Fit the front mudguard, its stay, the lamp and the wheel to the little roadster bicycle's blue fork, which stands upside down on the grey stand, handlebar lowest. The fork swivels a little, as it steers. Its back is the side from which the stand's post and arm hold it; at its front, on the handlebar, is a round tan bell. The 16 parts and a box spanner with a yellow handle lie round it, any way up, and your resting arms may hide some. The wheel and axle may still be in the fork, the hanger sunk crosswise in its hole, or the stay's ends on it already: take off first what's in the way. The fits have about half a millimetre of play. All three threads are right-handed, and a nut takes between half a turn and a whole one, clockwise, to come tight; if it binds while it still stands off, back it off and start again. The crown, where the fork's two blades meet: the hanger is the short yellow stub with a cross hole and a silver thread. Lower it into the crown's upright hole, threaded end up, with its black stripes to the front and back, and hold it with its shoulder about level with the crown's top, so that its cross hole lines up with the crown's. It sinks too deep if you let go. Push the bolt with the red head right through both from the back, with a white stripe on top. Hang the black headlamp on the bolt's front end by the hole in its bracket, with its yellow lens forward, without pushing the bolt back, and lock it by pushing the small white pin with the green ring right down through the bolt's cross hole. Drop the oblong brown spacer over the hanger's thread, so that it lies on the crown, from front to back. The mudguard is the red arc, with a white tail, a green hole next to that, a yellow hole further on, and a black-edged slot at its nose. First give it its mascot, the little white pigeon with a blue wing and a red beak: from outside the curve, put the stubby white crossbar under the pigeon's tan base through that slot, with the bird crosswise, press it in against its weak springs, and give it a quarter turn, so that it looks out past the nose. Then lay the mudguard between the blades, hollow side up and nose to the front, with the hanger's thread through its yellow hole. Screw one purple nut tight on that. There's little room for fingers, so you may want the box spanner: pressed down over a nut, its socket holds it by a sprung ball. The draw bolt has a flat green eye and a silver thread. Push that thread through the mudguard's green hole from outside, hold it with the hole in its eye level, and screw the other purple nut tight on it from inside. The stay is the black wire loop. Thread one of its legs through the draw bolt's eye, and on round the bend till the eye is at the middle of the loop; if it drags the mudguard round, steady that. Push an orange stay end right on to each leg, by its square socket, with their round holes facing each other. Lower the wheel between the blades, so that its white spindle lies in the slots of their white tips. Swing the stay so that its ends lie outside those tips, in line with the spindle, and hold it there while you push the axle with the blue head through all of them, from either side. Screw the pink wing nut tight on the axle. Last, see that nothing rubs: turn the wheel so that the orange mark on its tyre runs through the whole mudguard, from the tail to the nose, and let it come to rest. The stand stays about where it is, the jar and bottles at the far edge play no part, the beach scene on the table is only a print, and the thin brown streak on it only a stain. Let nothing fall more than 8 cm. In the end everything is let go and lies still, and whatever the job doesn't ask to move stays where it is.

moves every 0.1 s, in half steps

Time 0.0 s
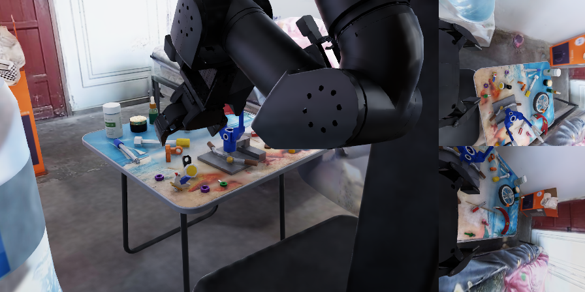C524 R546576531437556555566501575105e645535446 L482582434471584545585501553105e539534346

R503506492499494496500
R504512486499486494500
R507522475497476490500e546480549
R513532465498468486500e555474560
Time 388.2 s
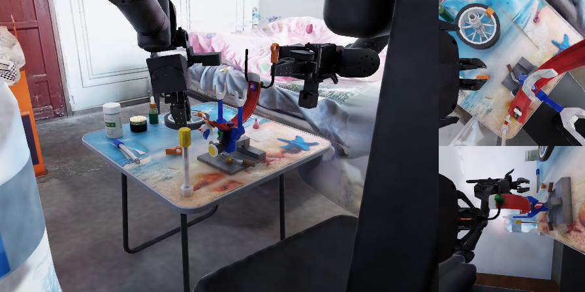C524 R536558494424498435565500424005e635504522 L477597499515599497485500401026e466497427

L488524496
L491522495498496502500
L490520497
L492518497
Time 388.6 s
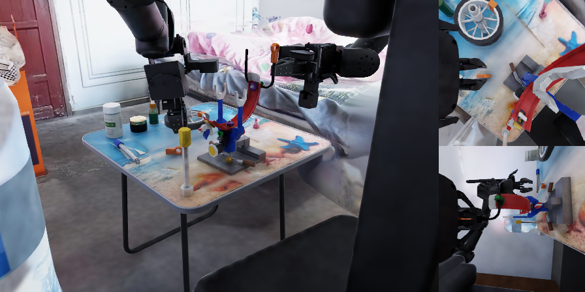C524 R536558494424498435565500424005e635504522 L474601498514599497486499401026e467499428

L492516497500498502500
L496512497
L498510500
L496512499500498500500
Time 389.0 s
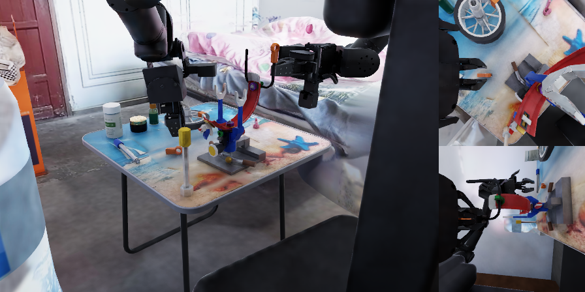C524 R536558494424498435565500424005e635504522 L473603498514599497487499401026e468500428

L496512497
L496510497
L498508500500498502500
L498510500
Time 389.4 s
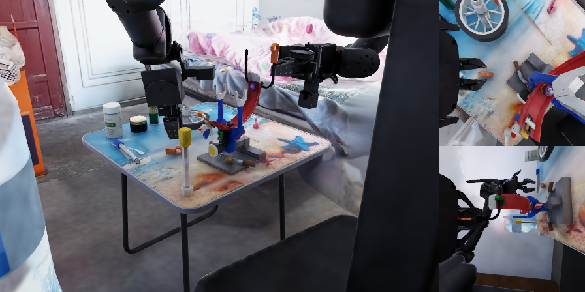C524 R536558494424498435565500424005e635504522 L471605498513599497489498401026e469501428

L500510500
L500508500
L498508500
L498508500
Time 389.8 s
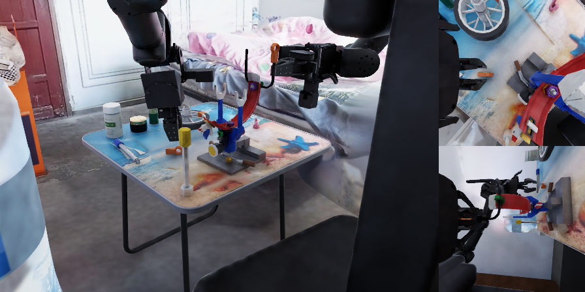C524 R536558494424498435565500424005e635504522 L471606497513599497489498401026e470502429

L498508498
L498508498500498500500
L498508500
L498508500
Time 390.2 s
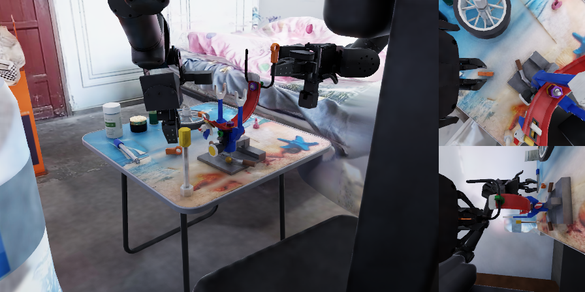C524 R536558494424498435565500424005e635504522 L470607497513599497490498401026e470503429

L500508500
L502506500
hold
hold
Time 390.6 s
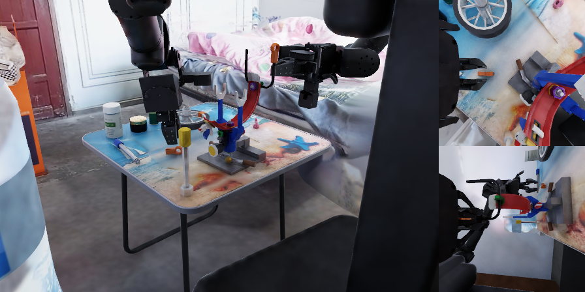C524 R536558494424498435565500424005e635504522 L470608497513599497490498401026e471504429

hold
L504508501
L504514499
L503516496
L503514496
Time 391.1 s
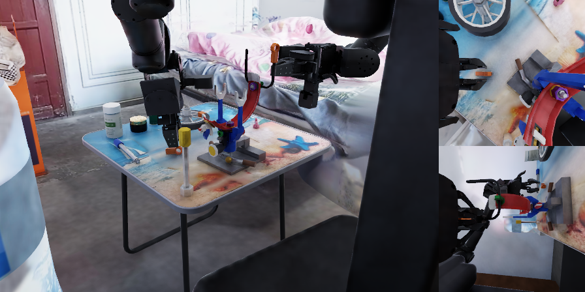C524 R536558494424498435565500424005e635504522 L470610497513599497490498401026e472505430

L502512498500502502500
L502508500
L502506500
L500508500
